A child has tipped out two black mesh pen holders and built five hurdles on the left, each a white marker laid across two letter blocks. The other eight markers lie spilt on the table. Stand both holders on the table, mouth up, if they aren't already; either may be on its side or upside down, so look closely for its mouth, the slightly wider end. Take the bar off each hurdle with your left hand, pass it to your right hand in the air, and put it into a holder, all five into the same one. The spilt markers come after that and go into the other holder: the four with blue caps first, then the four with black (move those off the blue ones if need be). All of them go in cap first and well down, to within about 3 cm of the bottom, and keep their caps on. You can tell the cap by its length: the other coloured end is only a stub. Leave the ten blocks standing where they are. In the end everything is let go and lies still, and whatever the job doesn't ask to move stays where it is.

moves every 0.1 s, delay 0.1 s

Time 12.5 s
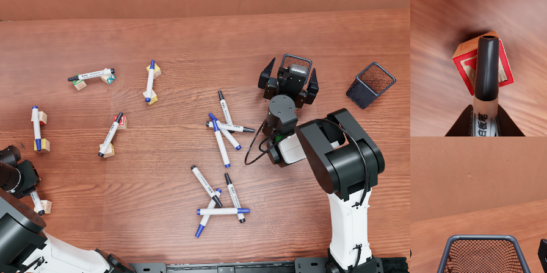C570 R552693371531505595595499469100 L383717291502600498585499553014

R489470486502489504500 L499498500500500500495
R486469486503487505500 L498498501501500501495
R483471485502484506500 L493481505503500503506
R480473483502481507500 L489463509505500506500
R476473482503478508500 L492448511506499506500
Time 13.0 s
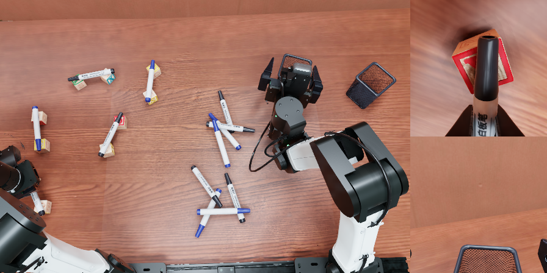C570 R549685366519505598598503481100 L384715290504600497585498553014

R475474482503476508500 L495437514508498506500
R474477481502475508500 L515436519511493502500
R474477480501474508500 L531442525514489498500
R473478479501474508500 L557454530514484489500
R474477478501474508500 L574463534515481483500
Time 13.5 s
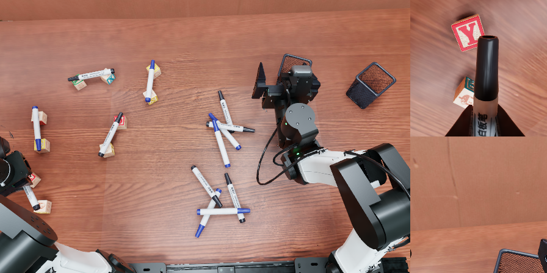C570 R538676360489503599599511510100 L392698293507600502580493560014

R476479478501474508500 L579461540514478479500
R476480477501474508500 L582459542513477476500
R476481476501474508500 L583460541510476473500
R475483475500474507500 L584459540508475471500
R475476476501474507500 L586461538502475469500
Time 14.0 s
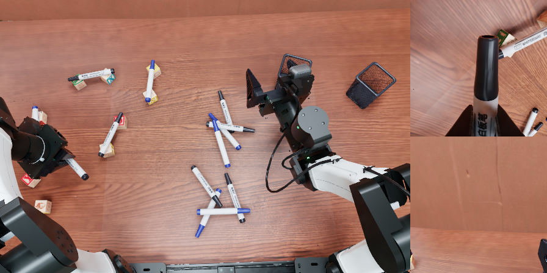C570 R529668354461498592590518539100 L422688307531594515558469575014

R474469478503474508500 L587464537497476467500
R474470477503475508500 L588464536491478467500
R475473477503475508500 L588463535486480466500
R475479479502476507500 L588465534482482465500
R476484481500477507500 L588466532479483464500
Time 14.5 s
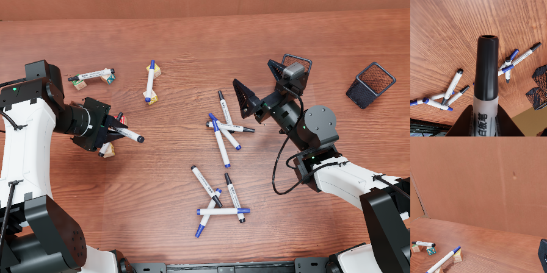C570 R518662346434492575572524565100 L459679322562577513523465591014

R476486483500478506500 L589466530475486465500
R476488483500479506500 L589465530472488465500
R477494487499482505500 L584469527469491468500
R479498491498485504500 L578472523467493470500
R478500493498488503500 L559488515472495477500
